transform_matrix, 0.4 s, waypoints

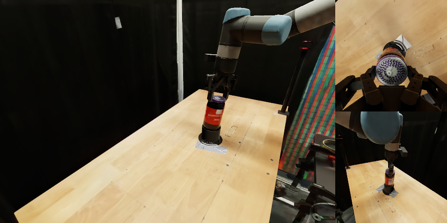R 577 73 201, 6 11 -99, -47 -87 -12, 63. Camera 339 660 464, 58 -67 -47, -77 -64 -3
matrix: 0.881 -0.469 0.059 0.577 -0.473 -0.874 0.110 0.073 0.000 -0.124 -0.992 0.201; gripper: 0.063

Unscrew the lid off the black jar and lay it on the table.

matrix: 0.881 -0.472 0.031 0.578 -0.473 -0.879 0.067 0.075 -0.004 -0.073 -0.997 0.194; gripper: 0.023
